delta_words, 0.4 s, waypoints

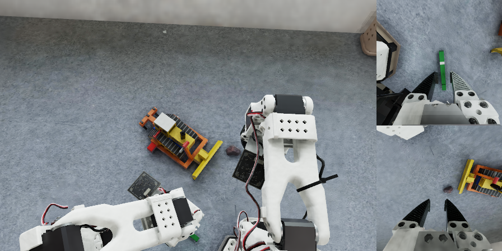R 116 443 167, 1 100 5, -89 -1 45, 16. L 6 528 54, 0 100 0, 61 0 79, 19. Camera 553, 3 91 41, 100 -3 0

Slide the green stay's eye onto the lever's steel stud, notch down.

R tipaway 0 open 1 L left 1 down 11 away 1 ccw 1 close 1
